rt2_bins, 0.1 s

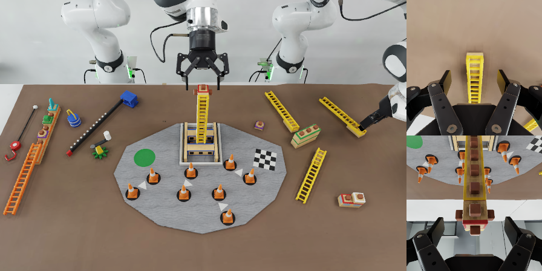R 454 -11 287, 71 1 -70, -1 100 1, 87. L 409 608 69, -17 -7 -98, 45 -89 -1, 72. Camera 1055 -45 890, -59 4 -81, 3 100 3

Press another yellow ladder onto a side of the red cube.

0 128 128 128 128 128 128 0 127 128 123 128 128 128 47
